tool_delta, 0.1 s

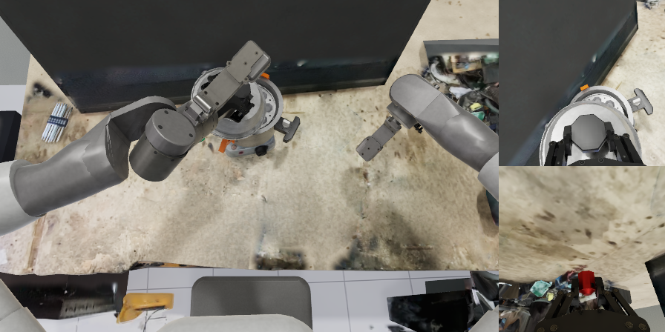R 389 781 406, 38 87 33, -66 0 75, 20. L -22 566 355, 36 61 70, 71 30 -63, 42. Camera 849, 0 94 34, 100 0 0

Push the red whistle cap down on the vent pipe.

R500500500500500500480 L502496511504499491458
